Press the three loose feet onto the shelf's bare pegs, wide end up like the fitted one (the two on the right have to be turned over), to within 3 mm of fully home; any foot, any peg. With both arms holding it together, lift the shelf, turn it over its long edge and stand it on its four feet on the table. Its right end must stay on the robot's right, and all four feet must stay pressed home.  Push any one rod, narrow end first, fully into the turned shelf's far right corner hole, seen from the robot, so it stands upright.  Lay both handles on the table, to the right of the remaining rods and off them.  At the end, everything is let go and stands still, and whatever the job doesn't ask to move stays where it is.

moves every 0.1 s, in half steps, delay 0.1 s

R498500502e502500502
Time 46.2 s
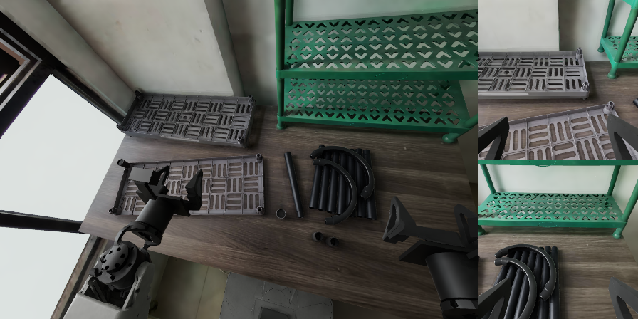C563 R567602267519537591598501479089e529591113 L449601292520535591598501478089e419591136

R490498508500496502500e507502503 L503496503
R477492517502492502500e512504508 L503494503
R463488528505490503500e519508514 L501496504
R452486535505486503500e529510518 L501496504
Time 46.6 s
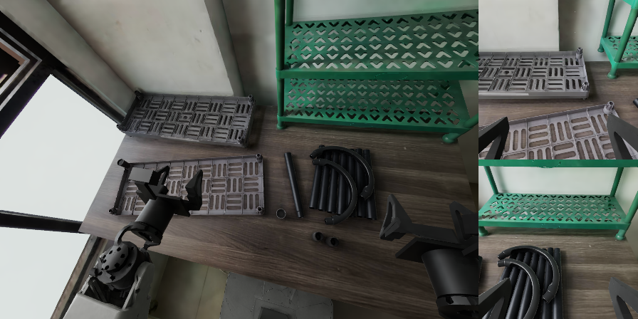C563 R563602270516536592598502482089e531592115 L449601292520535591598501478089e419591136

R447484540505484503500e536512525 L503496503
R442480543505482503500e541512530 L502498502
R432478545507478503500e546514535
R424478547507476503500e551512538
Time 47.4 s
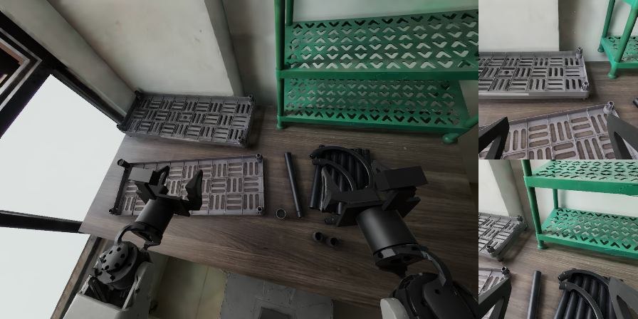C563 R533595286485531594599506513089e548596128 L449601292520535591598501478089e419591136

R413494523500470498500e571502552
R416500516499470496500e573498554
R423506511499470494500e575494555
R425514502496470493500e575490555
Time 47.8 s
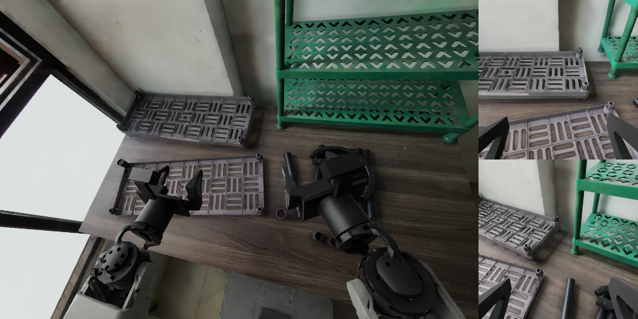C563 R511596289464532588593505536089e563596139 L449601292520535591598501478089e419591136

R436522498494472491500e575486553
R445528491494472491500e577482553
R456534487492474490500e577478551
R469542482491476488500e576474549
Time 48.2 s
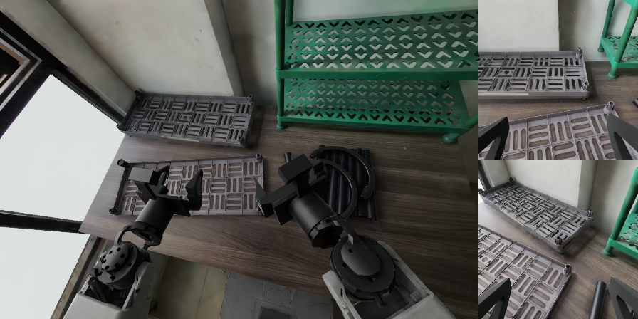C563 R498602286450539577585503553089e577593149 L449601292520535591598501478089e419591136

R479546480491478488500e573470545
R491552477489480486500e571468542
R503554475489482486500e568466540
R513554477489484486500e565462537
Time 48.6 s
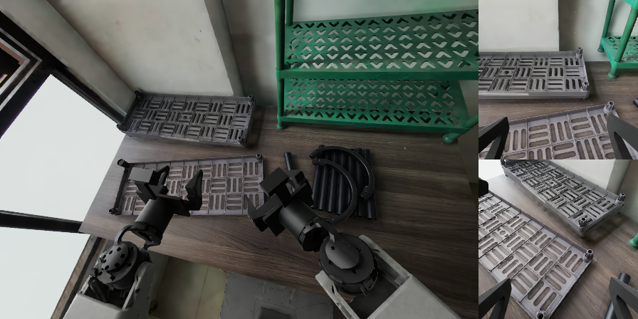C563 R494611281444548568577501563089e588588156 L449601292520535591598501478089e419591136

R522556477489486486500e563462533
R528556478488488484500e558462530
R534550478489490486500e553462527
R538546479489492486500e548464522
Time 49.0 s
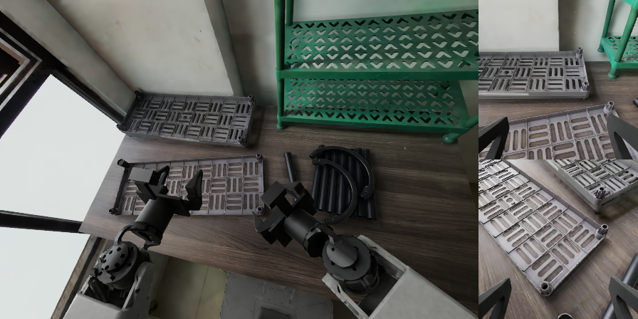C563 R497623275443559558571500570089e599581161 L449601292520535591598501478089e419591136

R543544480489494488500e545464519
R541540481490494490500e540468516
R540534485492496490500e533472511
R536528488494498491500e527476511
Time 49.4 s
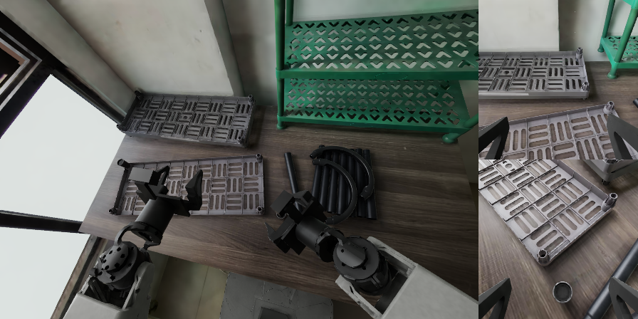C563 R504631271446567551568499573089e606575164 L449601292520535591598501478089e419591136

R528522490494498493500e522480507
R523516491495498495500e517484504
R514508497e511490504
R508504498e504494501
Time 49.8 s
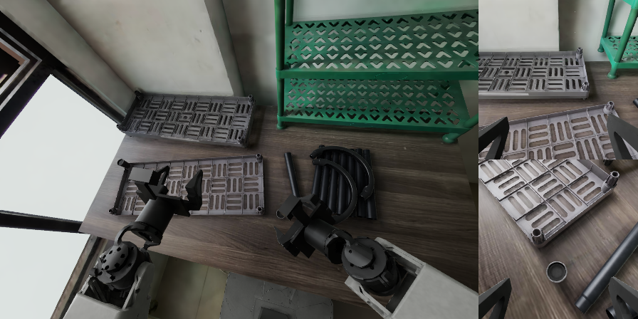C563 R508635269448570549568499574089e609572166 L449601292520535591598501478089e419591136

R503502497
R501502496
R501502496
R501502496
hold
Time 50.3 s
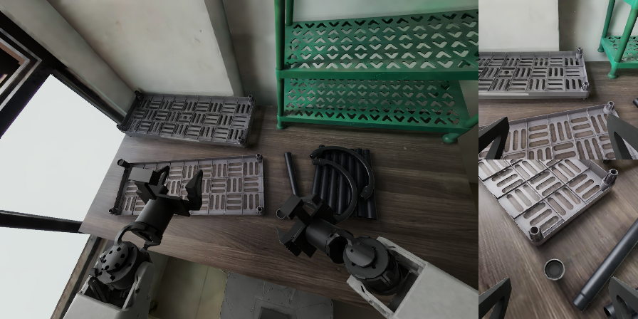C563 R509635269448570549568499574089e610572166 L449601292520535591598501478089e419591136

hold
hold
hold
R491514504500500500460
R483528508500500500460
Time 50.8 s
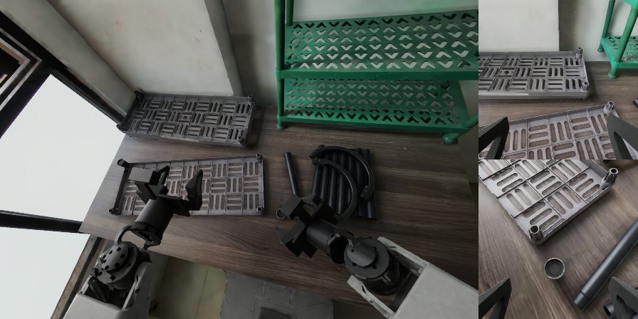C563 R509636269448571548568499574075e609572166 L449601292520535591598501478089e419591136

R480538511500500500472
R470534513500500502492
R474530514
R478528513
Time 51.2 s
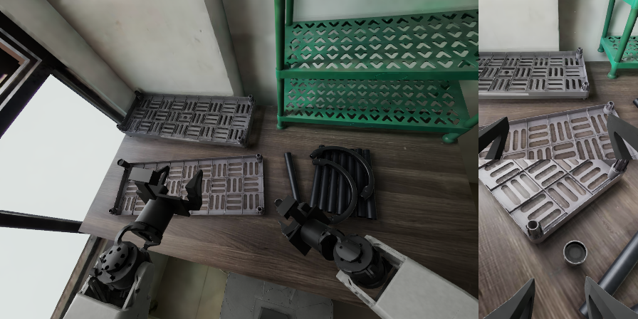C563 R505644270448571548568500573045e605576168 L449601292520535591598501478089e419591136

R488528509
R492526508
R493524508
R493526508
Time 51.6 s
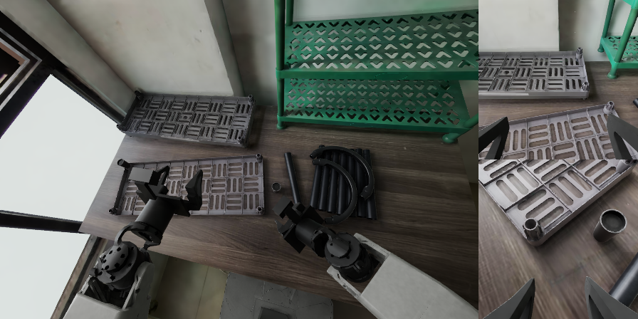C563 R504649271448571548568500573045e603577169 L449601292520535591598501478089e419591136

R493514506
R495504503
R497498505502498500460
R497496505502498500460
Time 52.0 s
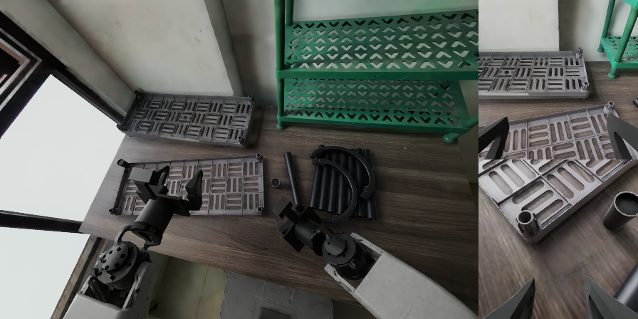C563 R504652271448571548568500573022e601578169 L449601292520535591598501478089e419591136

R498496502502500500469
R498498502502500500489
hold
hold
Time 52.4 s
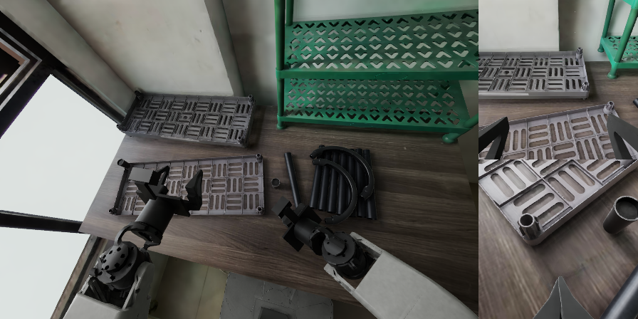C563 R504652272448571548568500574000e602578170 L449601292520535591598501478089e419591136

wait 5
R501472506500500500540
R503444512500500500540
R503430534500500500537
R513430559500502500517
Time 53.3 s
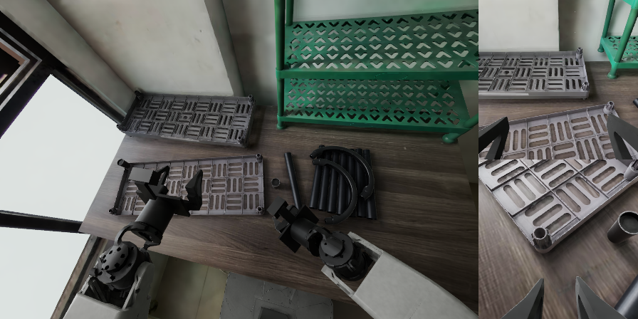C563 R502642274447571547567500575042e602577173 L449601292520535591598501478089e419591136

R516452584502502500506
R508470594
R503486581
R497486562
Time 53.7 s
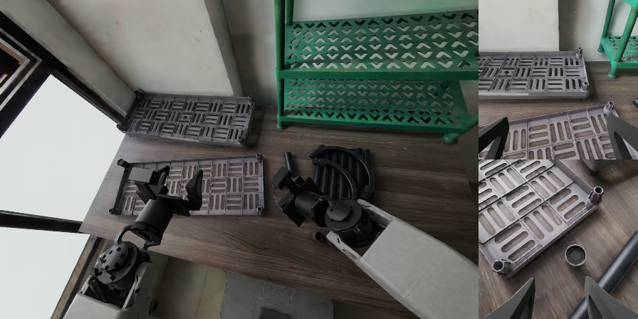C563 R505638289449571549568498574045e601576179 L449601292520535591598501478089e419591136

R499492531
R500496510
hold
hold
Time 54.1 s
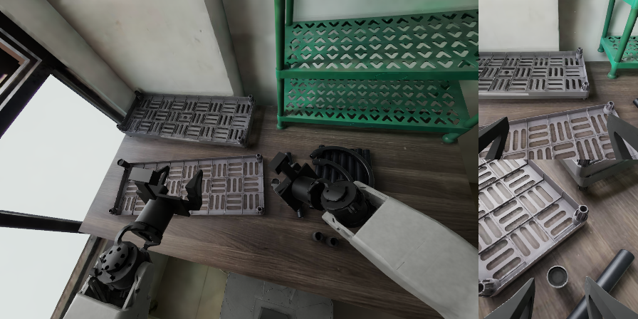C563 R504635293448570549567498574045e599576184 L449601292520535591598501478089e419591136

hold
R495522503
R487544507
R488550513
R481544506
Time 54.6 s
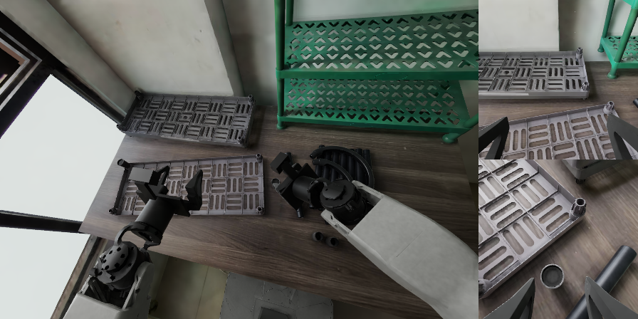C563 R504643295449571549568499573045e597578185 L449601292520535591598501478089e419591136

R487534505
R491528504
R494530501
R496532501
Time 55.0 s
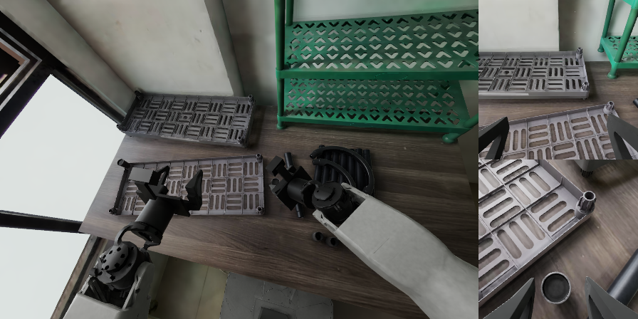C563 R502648296448570549568499573045e593580186 L449601292520535591598501478089e419591136

R496520499
R495508497
R500502498500500500460
R498502498500500500460
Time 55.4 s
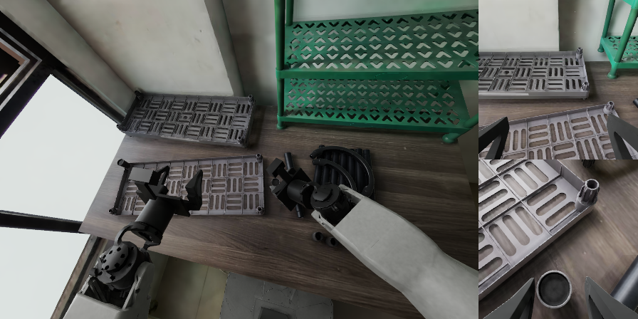C563 R502651296449571549568499573032e592580187 L449601292520535591598501478089e419591136

R498500498500500500469
R500502498500500500476
R502502500500500500476
R502500500500500498476
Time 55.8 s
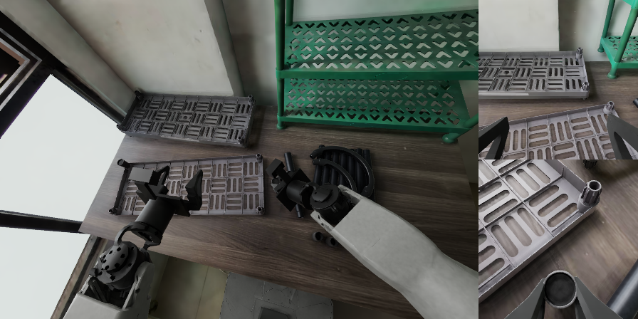C563 R502651296448571549568499573025e593580186 L449601292520535591598501478089e419591136

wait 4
R500476500
R500452500
R497426507
R505416511
R502424538502498500490
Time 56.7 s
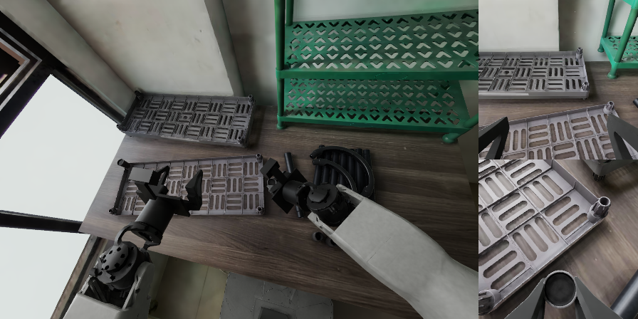C563 R499641294448572547567500574025e594579188 L449601292520535591598501478089e419591136

R494440557502496502490
R487462583502494500490
R475468600502492502490
R473470600502492502490
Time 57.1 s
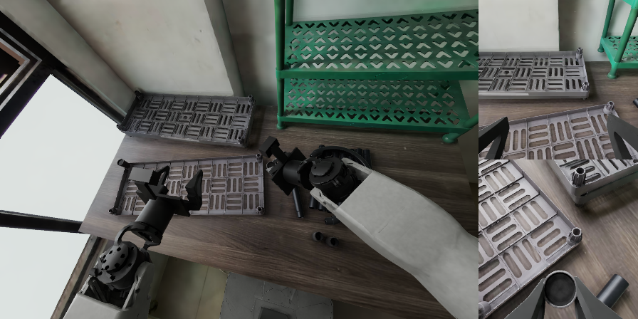C563 R499633307446571545564500577025e593575197 L449601292520535591598501478089e419591136

R474472586502494500490
R479490556
R479506533502496500490
R482522510
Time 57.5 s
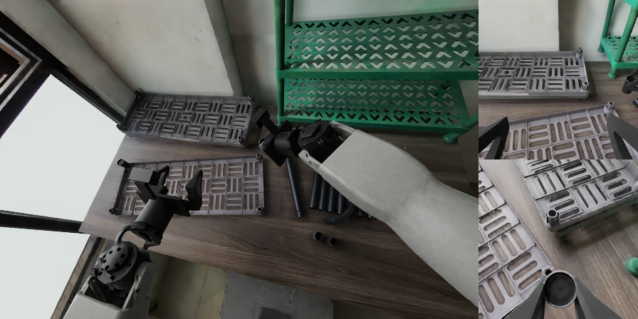C563 R495629321445570544562499579025e586573208 L449601292520535591598501478089e419591136

R485530499
R489520498
R491514498
R493512497
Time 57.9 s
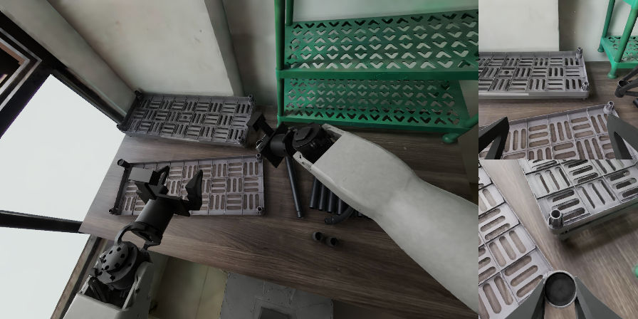C563 R493634320444571543561499579025e584574209 L449601292520535591598501478089e419591136

R493514497
R496508499
R496504499
hold
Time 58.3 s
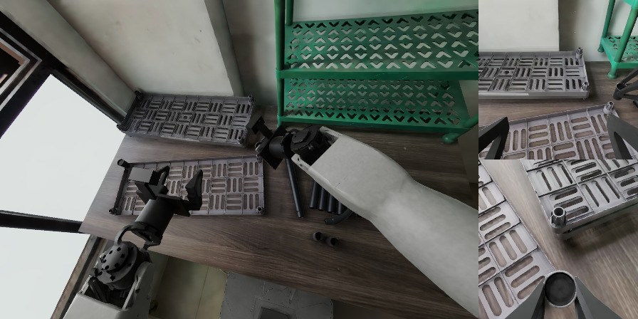C563 R492635320444571543561499579025e583575209 L449601292520535591598501478089e419591136

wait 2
R496506499
R493512497
R491516496
R490518494
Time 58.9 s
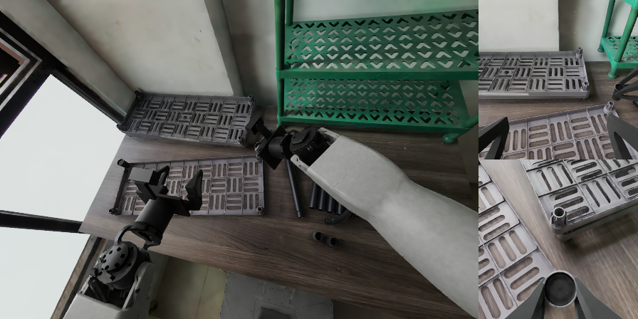C563 R491636320444571544561499579025e582575209 L449601292520535591598501478089e419591136

R493516495
R496512499
R496510499
R496508499
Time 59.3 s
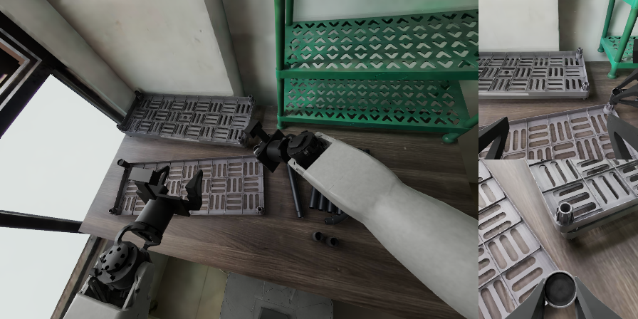C563 R490639320444571543561499579025e581576209 L449601292520535591598501478089e419591136

R496504499
hold
hold
hold
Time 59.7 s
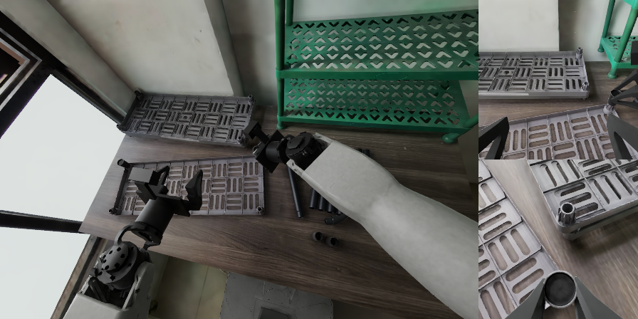C563 R490640319444571543561499579025e580576209 L449601292520535591598501478089e419591136

hold
R502504500
R502504500
R502506500
R500508498
R500510498
R500510498
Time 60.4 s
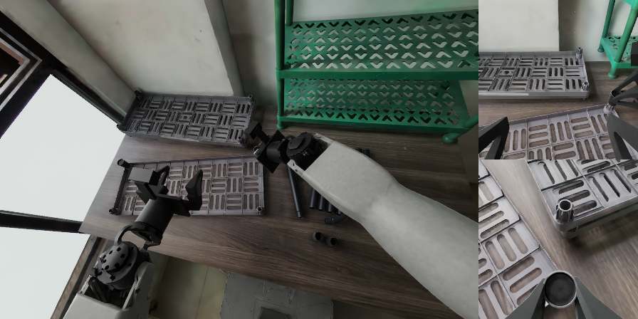C563 R490640320444570544561499579025e580576209 L449601292520535591598501478089e419591136

R499508496
R501506496
R499506496
R501506496
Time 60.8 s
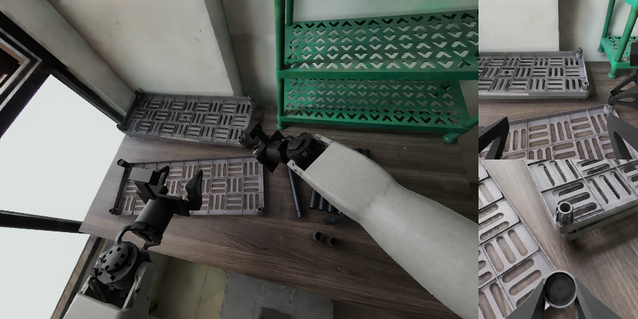C563 R490640320444570544561499579025e580576209 L449601292520535591598501478089e419591136

R501506496
R499506496
R501504496
R502504498
R502504498
R502504498
R500504498
R502504498
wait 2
R499502496
R499502494
R499502494
R499502496
hold
R497488507
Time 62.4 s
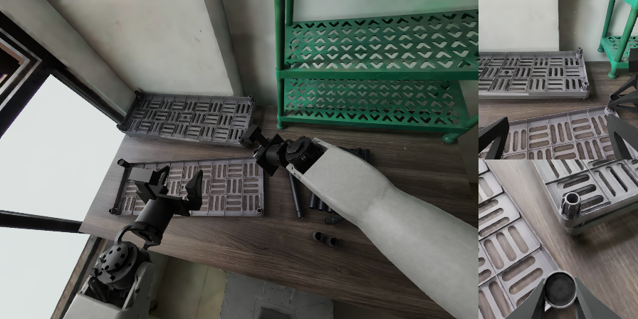C563 R489644317445571543561499579025e580577208 L449601292520535591598501478089e419591136

R500484510
R499490506
R499494504
R498494502
R500496502
R500496502
R500496502
